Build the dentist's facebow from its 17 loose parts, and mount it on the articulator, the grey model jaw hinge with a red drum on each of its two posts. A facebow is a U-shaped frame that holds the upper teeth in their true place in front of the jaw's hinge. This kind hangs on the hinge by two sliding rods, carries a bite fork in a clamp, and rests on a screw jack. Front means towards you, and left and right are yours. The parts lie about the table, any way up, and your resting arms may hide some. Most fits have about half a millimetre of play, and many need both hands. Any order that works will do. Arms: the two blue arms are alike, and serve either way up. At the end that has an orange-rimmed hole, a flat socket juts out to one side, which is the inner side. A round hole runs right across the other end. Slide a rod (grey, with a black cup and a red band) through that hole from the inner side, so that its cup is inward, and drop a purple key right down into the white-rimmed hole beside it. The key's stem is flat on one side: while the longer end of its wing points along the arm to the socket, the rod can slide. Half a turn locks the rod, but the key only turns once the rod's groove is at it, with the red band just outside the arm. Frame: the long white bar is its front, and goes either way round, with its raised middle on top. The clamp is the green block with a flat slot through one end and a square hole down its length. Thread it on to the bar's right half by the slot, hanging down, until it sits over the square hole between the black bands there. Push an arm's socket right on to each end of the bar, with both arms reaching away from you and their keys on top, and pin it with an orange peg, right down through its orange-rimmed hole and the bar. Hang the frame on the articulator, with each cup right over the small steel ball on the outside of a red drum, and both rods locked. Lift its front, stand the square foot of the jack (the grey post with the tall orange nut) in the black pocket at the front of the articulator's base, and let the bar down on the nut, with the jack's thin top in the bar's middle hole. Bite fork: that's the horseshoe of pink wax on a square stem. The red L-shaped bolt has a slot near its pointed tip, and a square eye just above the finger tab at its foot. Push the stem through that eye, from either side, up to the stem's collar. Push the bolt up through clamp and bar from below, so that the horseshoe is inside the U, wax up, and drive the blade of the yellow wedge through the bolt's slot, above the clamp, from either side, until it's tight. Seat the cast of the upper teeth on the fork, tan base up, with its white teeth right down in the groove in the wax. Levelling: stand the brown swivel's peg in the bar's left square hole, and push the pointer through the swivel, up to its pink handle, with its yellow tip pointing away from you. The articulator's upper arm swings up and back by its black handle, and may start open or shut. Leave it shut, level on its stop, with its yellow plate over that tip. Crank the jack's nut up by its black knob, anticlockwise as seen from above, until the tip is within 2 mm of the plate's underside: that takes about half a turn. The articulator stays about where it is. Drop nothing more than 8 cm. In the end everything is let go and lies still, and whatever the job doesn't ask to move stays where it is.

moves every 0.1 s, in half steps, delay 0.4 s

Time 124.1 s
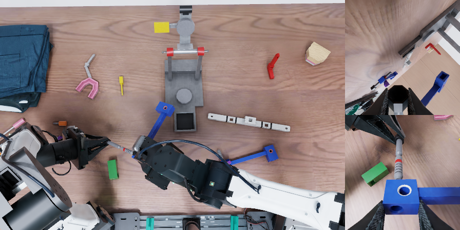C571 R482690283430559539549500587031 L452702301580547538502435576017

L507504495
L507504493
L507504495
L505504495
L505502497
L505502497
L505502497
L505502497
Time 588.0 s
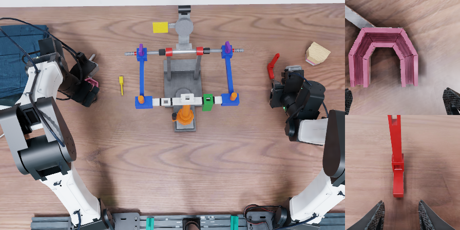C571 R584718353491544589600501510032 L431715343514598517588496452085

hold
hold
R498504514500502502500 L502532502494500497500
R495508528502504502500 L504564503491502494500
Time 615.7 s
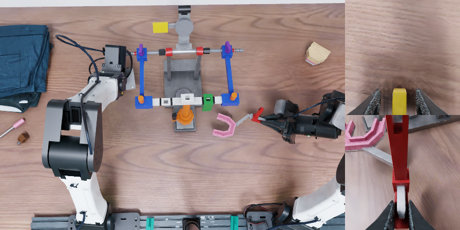C571 R568711315415543530533500594012 L458720360495587549599498513032

L503504494
L502516480492502499500
L500528465488502500500
L500528467488500500500
L501524472490500500500
L502512490496500499500
L503500505500500498500
L504500503
L504500503
L504500503
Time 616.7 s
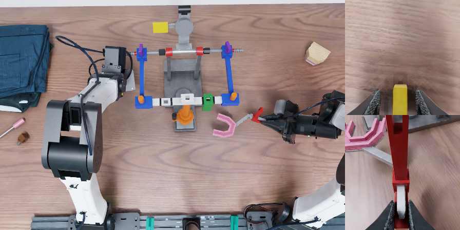C571 R568711315415543530533500594012 L458720359496587549599498512032

L504500503
L504500503
L504500503
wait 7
L500504500
L500504500498500500492
L500504498498500500492
L500506498498500500484
L499506496498500500484
L499506496498500500488
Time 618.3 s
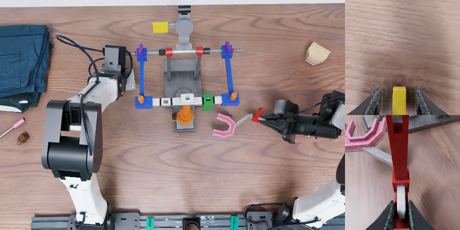C571 R568711315415543530533500594012 L458720359496587549599498512028

L499508496498500500491
L499508496498500502495
L499508496498500502495
L499506496498500502495
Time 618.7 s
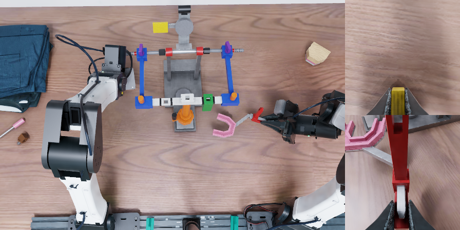C571 R568711315415543530533500594012 L458720359496587549599497512012

L499506496
L498506498
L499508496
L498506498
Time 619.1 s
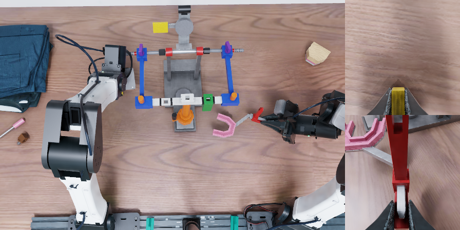C571 R568711315415543530533500594012 L458720359496587549599497512011

L498508498
L498506498
L498506498
L498506498
L498508498
L498506498
L498506498
L500506498
R500498500500512500490 L499486494
R498496502500522500490 L499466492496500499490
R498498502494536501490 L492446488
R498498502487544502490 L485426493504502501490
R497502504482552507490 L470414474508506499490
R497506504479556513490 L456414451506510501490
R499508504477560516490 L466402427504518501490
R503510507474566518490 L485398412504526501490
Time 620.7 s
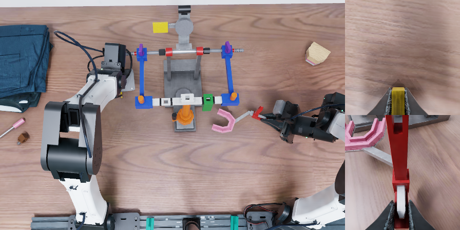C571 R569712318421543544544490589012 L458717356496590543599498512011

R506510511476574520490 L523394415508536499490
R511512516478584520490 L551392418510542500490
R514514511480590521490 L572390426512544500490
R519516506482596519490 L585384436516544501490
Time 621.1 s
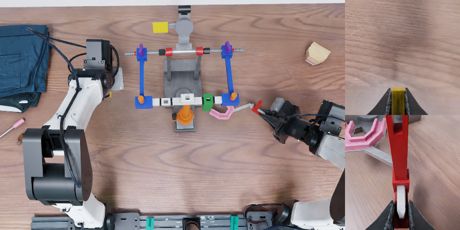C571 R567711322434541563564488576012 L452700347499589546600497508011

R526514501485598518490 L595392444516540499490
R536510502489598514490 L599394449518534499490
R543502510496598509490 L609412446516532499490
R546494516501598506490 L617426450514530499490
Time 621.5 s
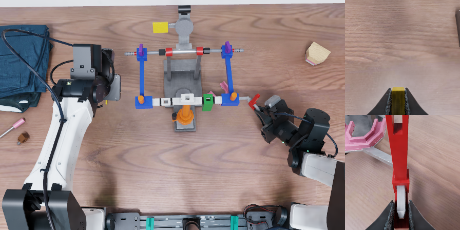C571 R562712324454540579585495552012 L460681334508587549599497489011

R535494500503588505490 L625452461508524499490
R524492488508580503490 L629474472504520501490
R508486477511568504490 L620494487504512501490
R499482471514560502490 L610512499504506501490
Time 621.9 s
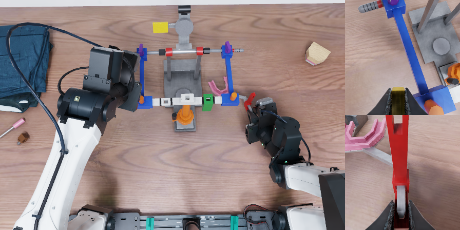C571 R558714324482545588598501520012 L479665324521582553594497467011

R493478472516552503490 L582520509
R488472476519546506490 L563518513504496503490
R490468490523534508490 L532510514504494503490
R492466501523524510490 L514504513504494503490
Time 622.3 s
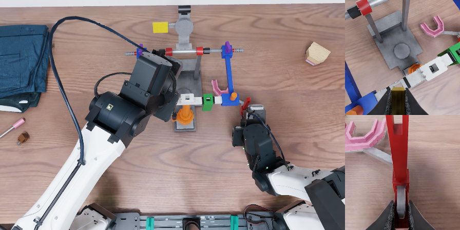C571 R552718319503549587600499498012 L502662319530580551588497453012

R494480501516506503490 L504500511504494501490
R488492498511492498490 L504500509
R484496499507484495490 L504502509
R485504493501480492490 L505502507
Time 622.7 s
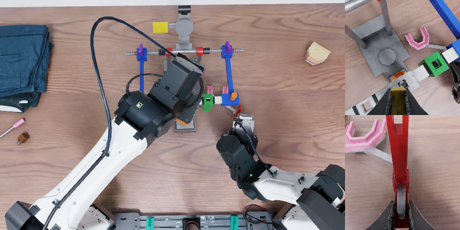C571 R546718314510547588599499489012 L509664320530581551588497453012

R495504493501486492490 L505502507
R505502493501494492490 L505502507
R508496499503500494490 L499492506506500501490
R507488507507504497490 L495482507509502497490
